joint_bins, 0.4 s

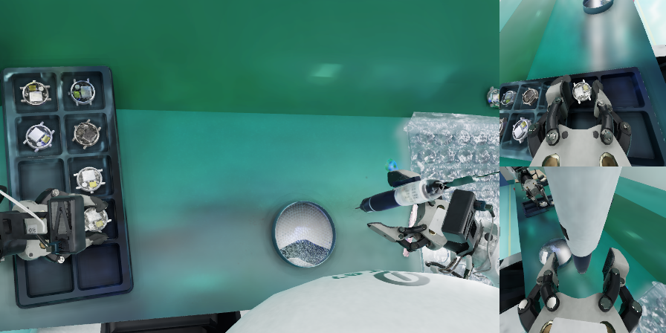R joints -121 -32 83 -91 -81 -34 -42, 238 -257 100, 47 84 -26, 87 -49 -1, 86. L joints 82 -37 -37 -80 100 -22 43, 224 173 33, 16 -90 -41, -98 -7 -21, 36. Camera 144 205 865, 18 -30 -94, -6 -95 30

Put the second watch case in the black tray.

102 143 144 135 127 132 101 184 131 135 125 117 122 127 123 107
